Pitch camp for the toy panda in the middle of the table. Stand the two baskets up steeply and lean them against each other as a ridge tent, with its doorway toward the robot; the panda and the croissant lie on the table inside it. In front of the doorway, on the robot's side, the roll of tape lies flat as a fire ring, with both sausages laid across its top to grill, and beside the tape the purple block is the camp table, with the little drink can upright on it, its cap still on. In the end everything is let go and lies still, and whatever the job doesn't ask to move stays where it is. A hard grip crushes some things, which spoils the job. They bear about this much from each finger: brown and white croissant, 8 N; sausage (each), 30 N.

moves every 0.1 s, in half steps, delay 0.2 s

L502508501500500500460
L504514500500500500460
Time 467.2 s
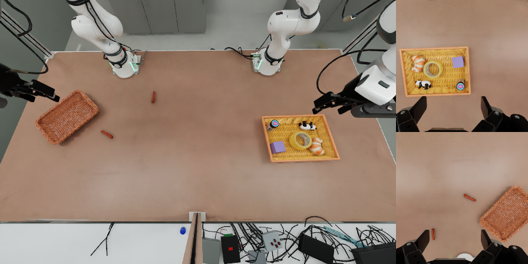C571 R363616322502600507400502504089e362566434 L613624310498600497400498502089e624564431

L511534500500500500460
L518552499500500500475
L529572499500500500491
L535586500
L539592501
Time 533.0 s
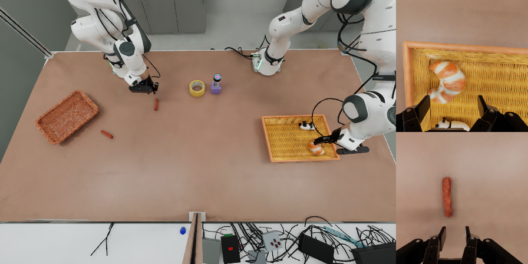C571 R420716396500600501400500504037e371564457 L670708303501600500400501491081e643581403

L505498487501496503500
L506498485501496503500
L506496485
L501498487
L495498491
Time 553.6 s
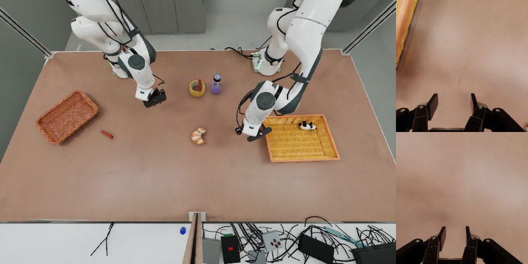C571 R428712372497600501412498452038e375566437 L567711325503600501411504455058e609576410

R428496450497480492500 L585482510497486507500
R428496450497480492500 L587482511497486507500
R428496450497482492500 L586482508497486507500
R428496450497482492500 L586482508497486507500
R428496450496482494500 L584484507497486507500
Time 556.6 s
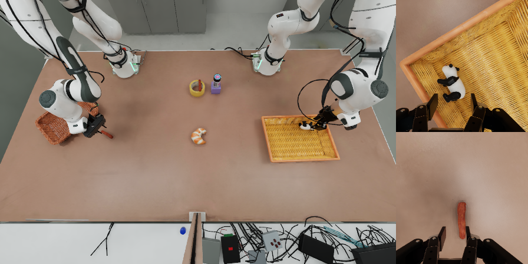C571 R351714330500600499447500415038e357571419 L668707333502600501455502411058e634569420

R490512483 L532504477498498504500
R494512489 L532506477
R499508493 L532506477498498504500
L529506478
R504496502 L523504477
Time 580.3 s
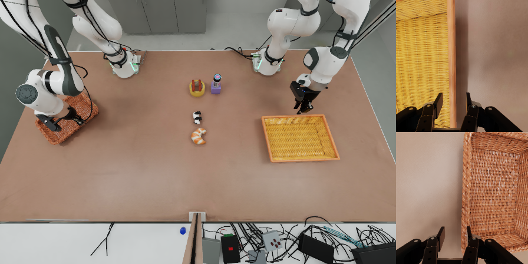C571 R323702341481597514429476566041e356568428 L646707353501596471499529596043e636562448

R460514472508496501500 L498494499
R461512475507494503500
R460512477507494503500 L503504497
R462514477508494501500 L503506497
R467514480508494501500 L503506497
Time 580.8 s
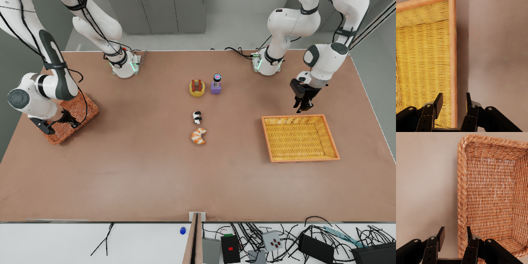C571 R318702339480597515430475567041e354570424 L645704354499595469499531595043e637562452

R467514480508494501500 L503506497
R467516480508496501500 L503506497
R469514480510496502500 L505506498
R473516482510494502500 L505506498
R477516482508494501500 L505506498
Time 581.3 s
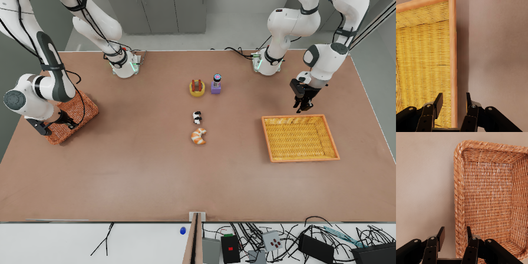C571 R315702338480597515431475568041e353570423 L645704354499595469499531595043e637562452

R481516483508492501500 L503506497
R482514486508492501500 L503506497
R482514486508492501500 L503504497
R482514486508492501500 L503502497
R484514487506494501500 L504500495
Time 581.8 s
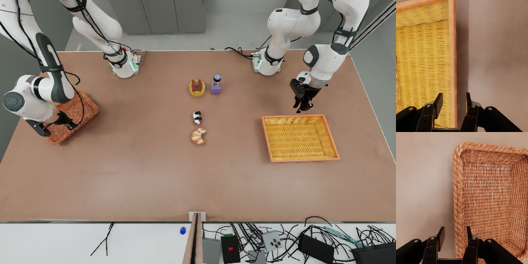C571 R314703337480597516431474568041e353571421 L645705354499595469499531595043e637562452

R489512489 L502498494
R494506493 L502498496
hold
R504494500
R506492502
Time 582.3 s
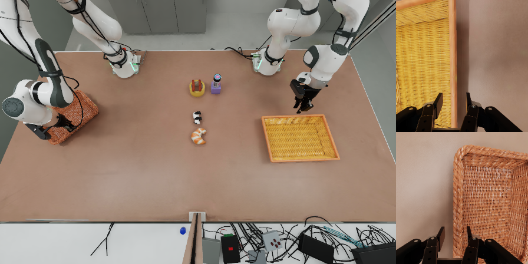C571 R311705335479596519429472565041e352573418 L646705354500595469499531595043e637562451

R507494505
R505494504
R504494506
R502494505
R502494505
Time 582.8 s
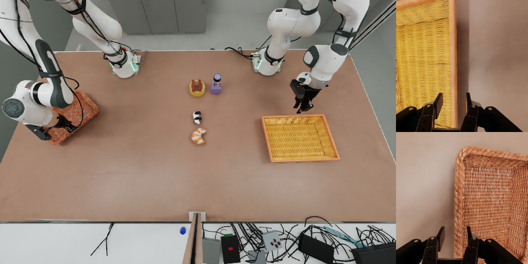C571 R311705335479596519429472565041e352573417 L646705354500595469499531595043e637562451

R502494505
R504496506
R504498506
R504500506
R504502506
R503502503
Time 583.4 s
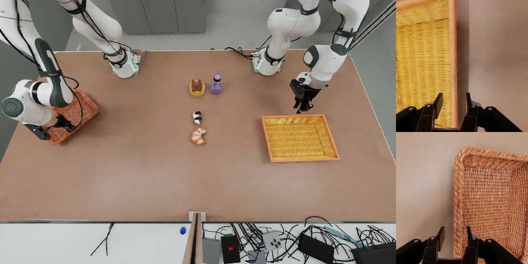C571 R311704335479596519429472565041e352573418 L645705354500595469499531595043e637562451

hold
hold
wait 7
R497506497 L500504496
R494512498 L499510493
R489530500 L497528486
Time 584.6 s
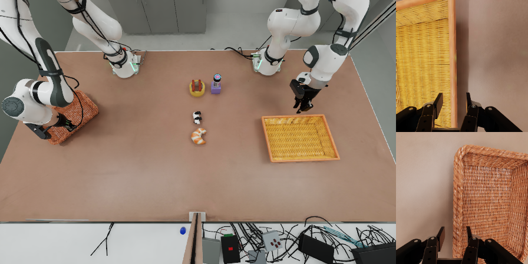C571 R312704336479596519429472565041e352572418 L645705354500595470499530595043e637562450

R485546500500504500500 L497542477
R481560503 L498556473
R480566502 L504558471499502493500
R480564500 L509554473499502491500e481516396
R482554497 L511540474498502490500e481514416
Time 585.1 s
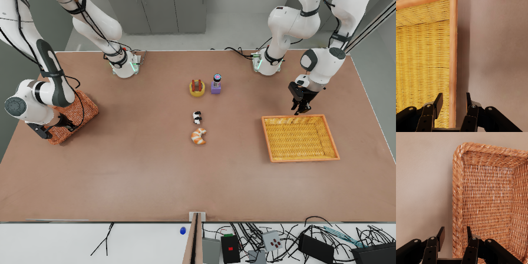C571 R311709337480596518430473566041e351573417 L644711352497595470496530595043e638563443

R482544497 L513534475497502492500e487516427
R482538497 L514532478497502492500e491516435
R482534497 L513530479497504492500e493516439
R484534497 L514532482497504492500e495516439
R484534497 L511528483497504492500e496516444
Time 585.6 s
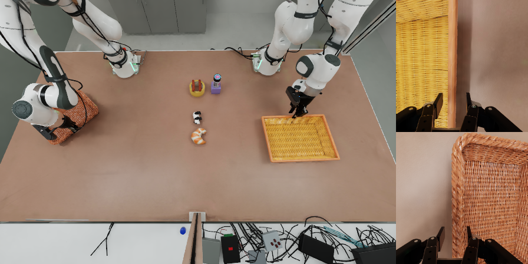C571 R310714337480596518430473566041e350575414 L643715350498596471496529596043e637564434

R483534499 L511528485497504492500e498516447
R483534499 L507528488496504494500e503516451
R483528499 L504524491497504497500
R486524498 L501520492
R486520496 L501516492
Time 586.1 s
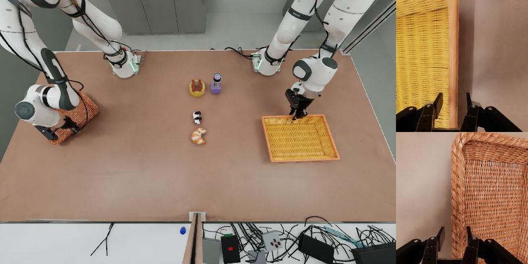C571 R309717338480596518430473566041e350576412 L645718348501595470497530595043e635565428

R486518496 L504514491
R486518496 L503514493
R486518496 L501514492
R486518496 L501514494
R489514495 L498510495
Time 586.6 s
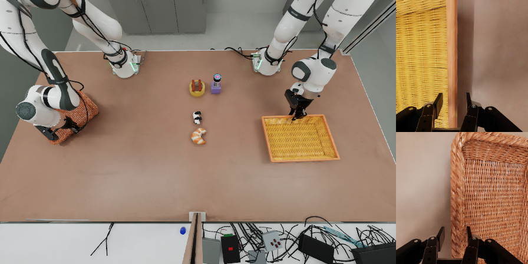C571 R309718338480596518430473566041e350577412 L645719348501595470498530595043e636566426

R492508492 L498506495
R497500492
R501496492 L501496498
R502496494 L500494500
R503496499 L501494503
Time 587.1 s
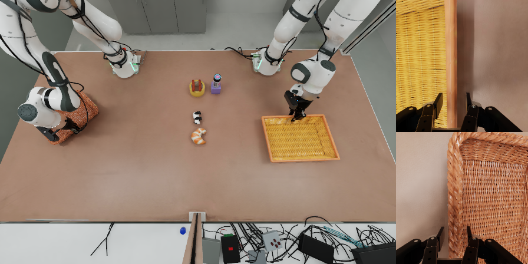C571 R307720338479596519430472566041e349578410 L645721347500595469498531595043e638567424

R501498503 L501494503
R500498504 L503494503
R500498504 L503494503
R502498505 L503494503
R502498505 L503494503
R501498503 L503494503
L503494503
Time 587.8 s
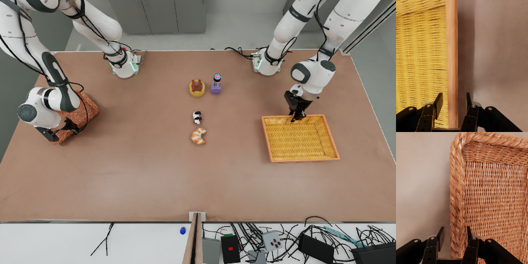C571 R307720337480596519430472566041e349578410 L645721347500595469498531595043e638567424

L503494503
L503494503
L502496505
L501500507
L501502509
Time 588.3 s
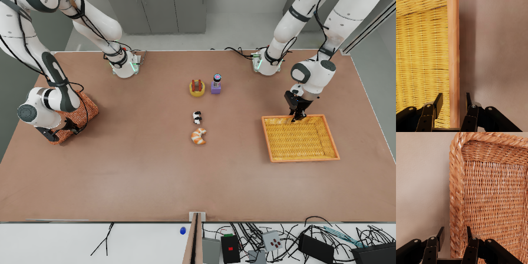C571 R307720337480596519430472566041e349578410 L645720346500595469499531595043e638567424

L499502508
L499502506
hold
hold
hold
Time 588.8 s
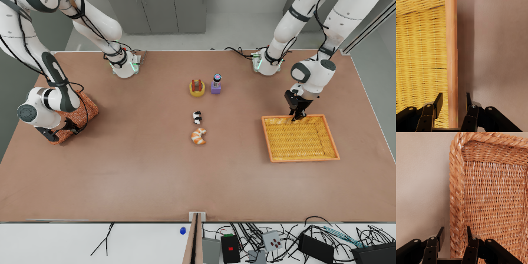C571 R307720337480596519430472566041e349578410 L645721347501595469499531595043e638567425

hold
hold
R501500503500500500460 L498500499500500500460
R501498503500500500460 L498500499500500500460
R501498503500500500460 L498500499500500500460
R502498501500500500476 L498500499500500500477
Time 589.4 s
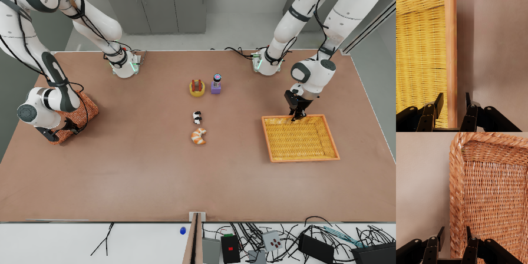C571 R307720337480596519430472566024e349578410 L645721348501595469499531595024e637567425

R502498501500500500482 L498500499500500500485
R502498501500500500482 L498500499500500500485
R508494501499498497482 L494494499502498501485
R514490502497498497490 L489488500504496500490
R530478500494494493490 L476474501509492499490
R548464501489492489490 L463458500513488499490
R566452502487490486490 L446442499517484501490
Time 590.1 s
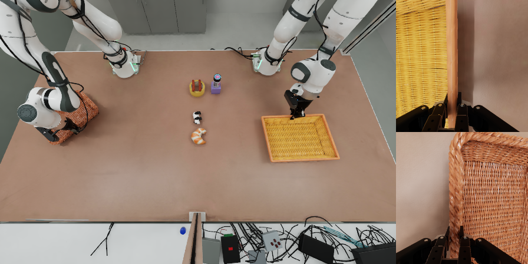C571 R308720337480596519430472565018e349577411 L644720348501596471497529596016e634566427

R583444505484488480490 L440432498520482500490
R593444507483484478490 L436432497518480499490
R596450508484484480490 L433436493516480498490
R596456508484482480490 L427442487513478499490
R599464507486482481490 L425446483512478498490e444500539
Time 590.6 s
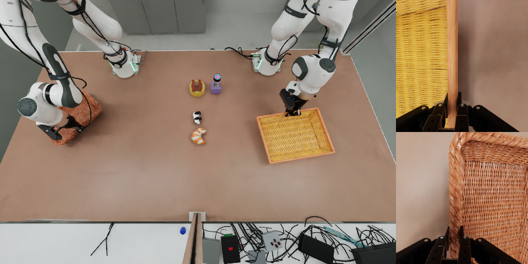C571 R322712335485598512424481562018e352573417 L631712351501599486482514597015e621563438

R600466505486482481490 L422448478511476500490e453502528
R601468504485482483490 L420448475512476503490
R601466504485482483490 L421448471511474505490
R602464504485482483490 L421448466512474507490
R602464504486482481490 L418448463511474509490
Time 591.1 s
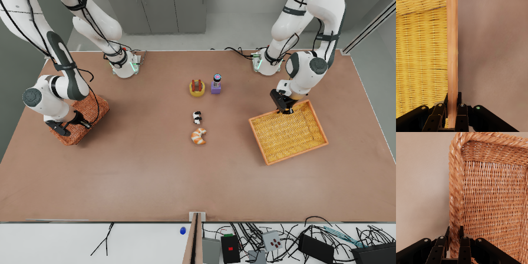C571 R339707336493600506417490555018e357569425 L615704353503600498467503594015e612562445

R601462504486482481490 L414450461511474511490
R600462505486482481490 L411452458512472514490
R598462505486482481490 L407454458512472514490
R600464505484480480490 L402458454513472516490e525502452
R598464505484480480490 L399460451513472521490
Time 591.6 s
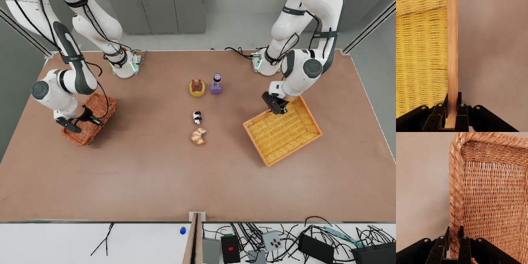C571 R357702336501600502412500547018e361567431 L600696352501600507450495586015e610563446

R597466506484480480490 L396464447514472523490
R597464506486482481490 L395462445515470526490
R597464506486482481490 L392462443516470529490
R597464506486482481490 L391462441517470531490
R597464506487480479490 L393462439517470531490
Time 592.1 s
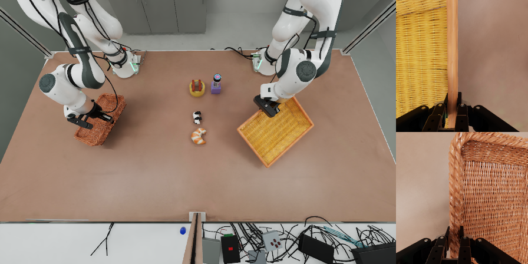C571 R374699337510599499408510537018e364565436 L586691350496599512436488576015e611563442

R596464508487480479490 L396462438515470530490
R596464508488480477490 L398462439515470530490
R596464508488480477490 L397462441515470530490
R596464510490480478490 L393462444515468530490
R596464510490480476490 L393460444515468530490e580532408
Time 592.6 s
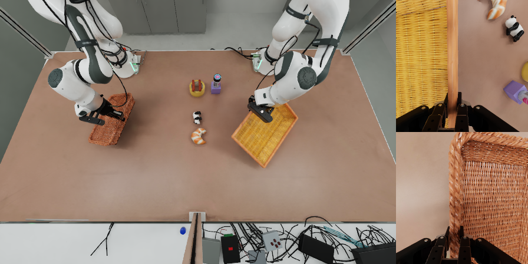C571 R393694339522597497406522525018e366565439 L567684344480596518423473557015e619564432

R597462511490480476490 L391460445513466531490e573534414
R598460509491480475490 L390458442511466535490
R600458505493480475490 L392458441509464536490
R601458504494480474490 L392456441510462539490
R602458500494480474490 L391456445510462539490
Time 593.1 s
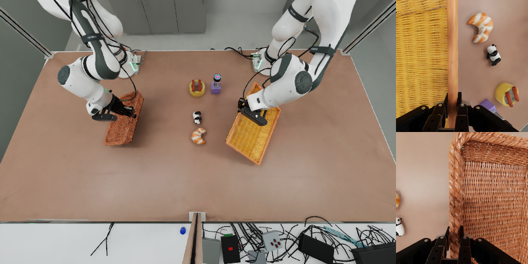C571 R411691342533594498406533512018e368564441 L550680341466592518416461538015e625567423

R604458496494480474490 L389458449508462538490
R605462492495484472490 L385460453505462539490
R608466487495488472490 L383460457505462539490
R608470481495492470490 L387468465505464535490
R609476474497496471490 L390476473503468529490
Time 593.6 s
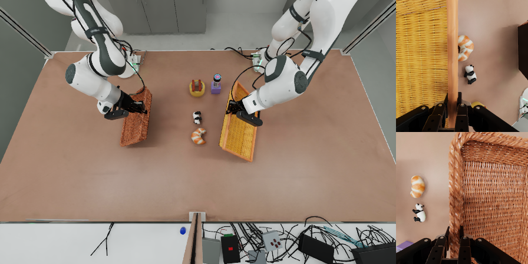C571 R428685345544590501410544502018e369565441 L532675337448584511417446516015e627568419

R609480473497498471490 L392484478503474523490e518536436
R610484471497498471490 L390488482502478520490e514538432
R611486469496500472490 L395490482501484518490
R611488469496500472490 L399494477500488515490
R610492466495502476490 L410498471499490513490
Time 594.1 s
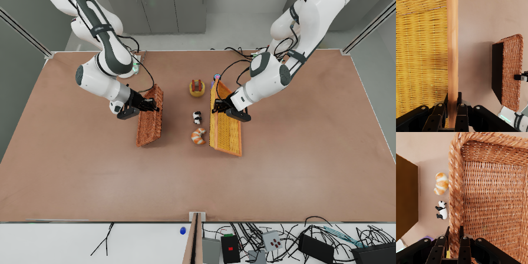C571 R444681345555583503417555500018e371565438 L515673339440580503420440503015e625570416

R610496466493502480490 L418496463500492511490e502552418
R610500466494504484490 L428496459500494511490e512554416
R611502469494504489490 L436496456501496513490
R606504469495506491490 L449496452500498515490
R598504470497508492490 L459496452500498515490
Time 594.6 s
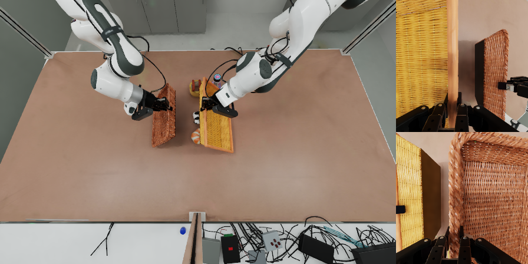C571 R464680346563578504422563498018e375568432 L501674342441580500420441499015e621573410

R578504470499508493490 L468494454499498513490e524548434
R564504471499508493490 L475492457500498511490e528546438
R553504468498508495490 L477488458499498513490
R548504468498508495490 L479484458500500515490
R541504470498508495490 L482482460500500515490
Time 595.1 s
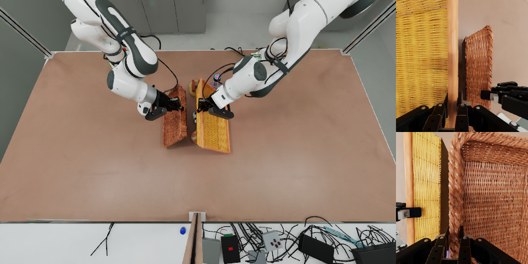C571 R477681346564577504423564497018e378570427 L498676340441580500420441499015e622577405

R536504472497508497490 L484482461501498513490
R533506473499508497490 L485488468502498512490e536542450
R533506473499508497490 L488498482502500510490e533540453
R531506474499508497490 L491508496506500507490
R529506473496508498490 L491512505506502507490
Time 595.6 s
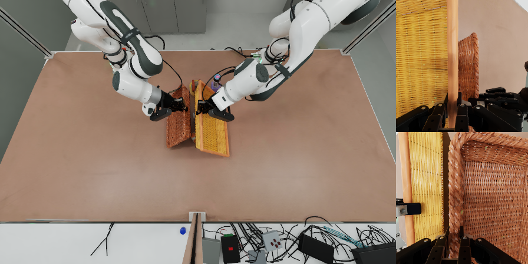C571 R482681345565576504424565498018e380571424 L497672335438578497422438500015e625580401

R527506472496508498490 L493512510
R522506473496506498490 L497506512
R518504473496506498490 L501500509e504502500
R514504473498506499490 L504500506e504498502
R509504473498506499490 L507502503
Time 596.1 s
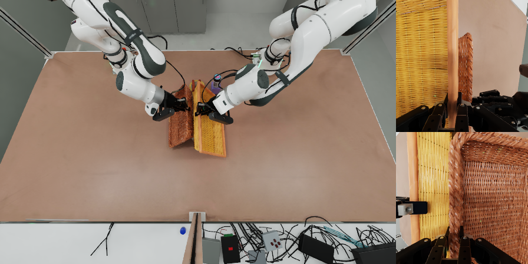C571 R485681345565576503424565498018e381572423 L495673335434575500425434499015e628584396

R509504473498506499490 L507504503
R509504473496506498490 L507506503
R508504477498506499490 L507506503
R507506483 L507506505
R505504493 L504504506
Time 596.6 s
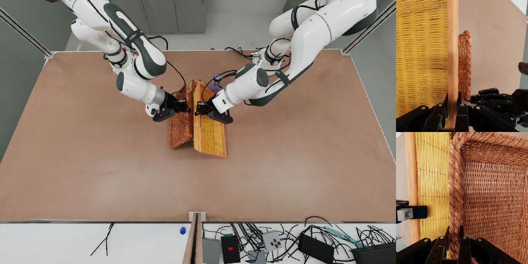C571 R486681343566576501424566499018e382573422 L495673335435576499424435499015e628584397

R502500496 L502502505
L501500503
R497496501
R497496503
R497498503
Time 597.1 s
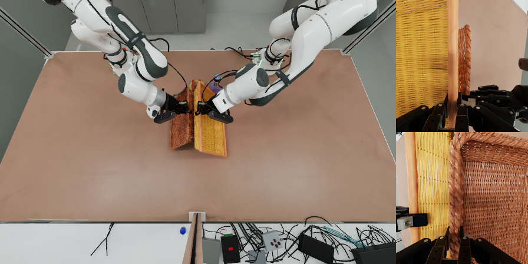C571 R487682342566575501425566500018e382574421 L495674336435576499424435499015e629584397

R497498503
R497498503
R497498503
R498498504
R498498504
R498498504 L500498500501500498514
R498498504 L500498500501500498511
R497498503 L499498497500500500511
R497498503 L500498496
R498496504 L502502496
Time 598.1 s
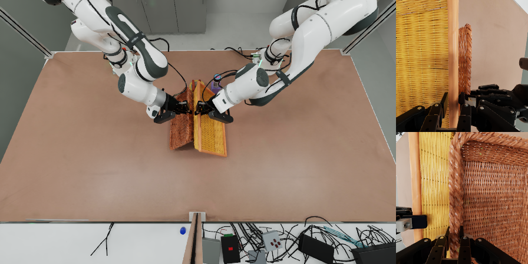C571 R487682342566575501425566500018e382574421 L495673336435576500424435499027e629584397

R498496504 L503506497
R498496504 L503506499
R498496504 L503506499
R498498504 L503506499
R498498504 L500504500
R498500504 L500504500
hold
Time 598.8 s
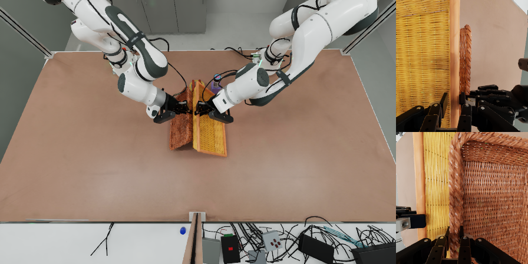C571 R487682342566575501425566500018e382573421 L496673335435576500424435499026e629584397

hold
L499498502
L504494502
L510486502
L519476502
L530462502
L540452502e544482525
L552442505499500497540e552476535
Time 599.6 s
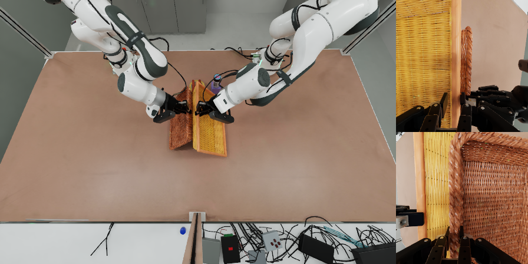C571 R486682342565576501424565500018e382573421 L497671335435576500424435498026e631583397

R504500502 L561440509499500497540
R508500501 L564440512499498497540
R511500500 L562448513499498497540
R513500501 L555460514498498495535
R513500499 L545472517498498495521
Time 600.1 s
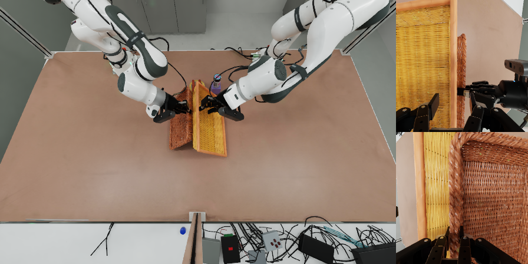C571 R487682342565576501424565500018e382573421 L506659334434575500425434498068e640581401

R515500495 L534480517498500495509
R515500495 L528486516
R516500494 L523490516
R517500492 L522492514
R515500491 L516498513
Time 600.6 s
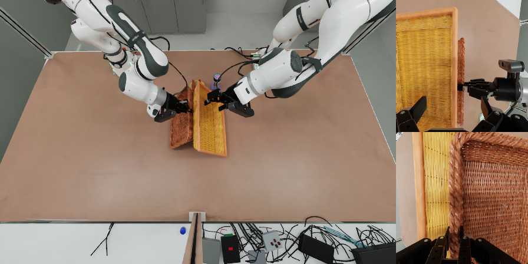C571 R487682343565576501424565500018e382573421 L511652334434575500425434499090e645579406

R517500490 L516498513
R520500489 L516498513
R520500489 L516498513
R521502487 L513502514
R519502486 L512506514
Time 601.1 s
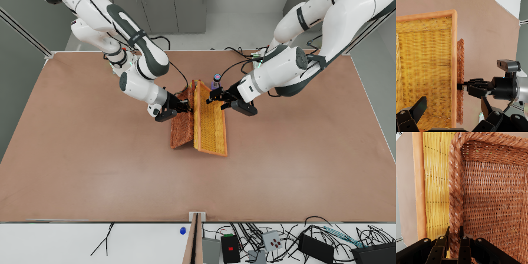C571 R488681344566575501425566500018e383573422 L514650334434575500425434499090e647579407

R517504485 L507508514
R515506485 L505508513
R515506485 L505508513
R513506484 L505508513
R513506484 L506508511
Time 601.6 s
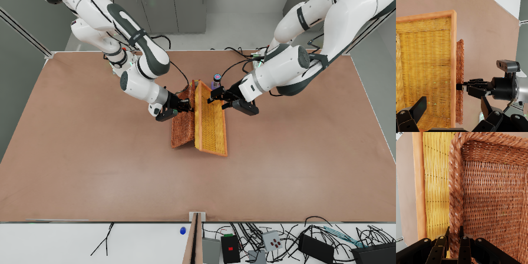C571 R489681344566575501425566500018e383573421 L514650334434575500425434499090e648578408

R511508485 L506506507
R507510488 L503502503
R503510493
R500508496 L496498498
L496496498
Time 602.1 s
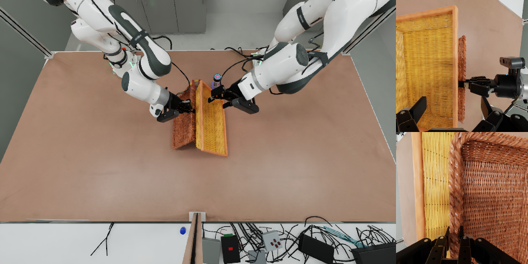C571 R491681342566575501425566500018e384574420 L515651336436577499423436499090e647577410

L496498498
R498496504 L496498498
R498496504 L496498498
R498496504 L496498498
R497496503
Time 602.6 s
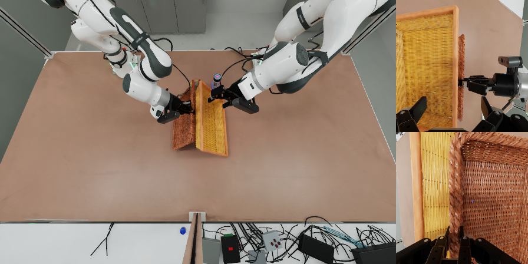C571 R491682342566575501425566500018e384575419 L515651336436577499423436498090e647577410

R497496503
R497496503
R497496503
R497496503
R497496503500500500514
R497496503500500500508
R497496503500500500508
